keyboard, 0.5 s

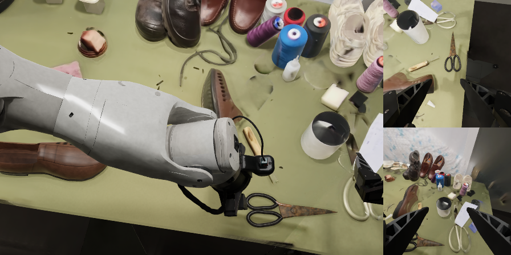R 330 653 201, -5 58 81, 100 -3 7, 82. L 96 760 185, 35 94 0, -1 1 -100, 62. Camera 916, 0 93 37, 100 0 0

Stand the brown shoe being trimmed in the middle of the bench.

L> a136 f2 w29 z13
